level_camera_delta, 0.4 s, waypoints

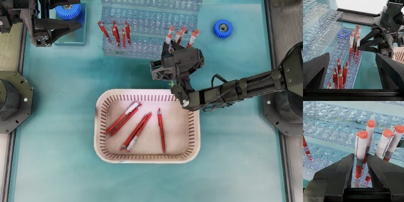R 67 687 323, -24 30 92, 97 0 25, 16. L -168 529 329, 98 14 14, 15 -9 -98, 62. Camera 793, 2 98 21, 100 -2 0

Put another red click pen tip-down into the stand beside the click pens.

R517465471478485495503 L544531454469488511502
